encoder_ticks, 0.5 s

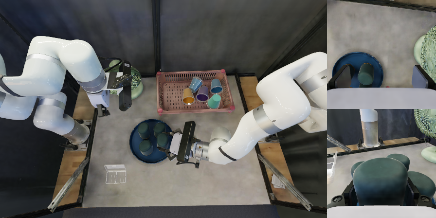R joints 29 20 -8 53 -129 50 160, -92 64 137, 31 91 -28, 94 -33 -1, 66. L joints 2 -38 -2 49 4 91 -2, 22 280 328, 7 11 -99, 99 8 8, 89. Camera -278 56 883, 43 -1 -90, -4 -100 -1
2378,2278,1955,2646,577,2615,3865,66,2066,1612,2031,2610,2091,3084,2030,89

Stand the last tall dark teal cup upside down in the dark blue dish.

2378,2375,1969,2671,551,2659,3921,63,2066,1612,2031,2610,2091,3084,2030,89
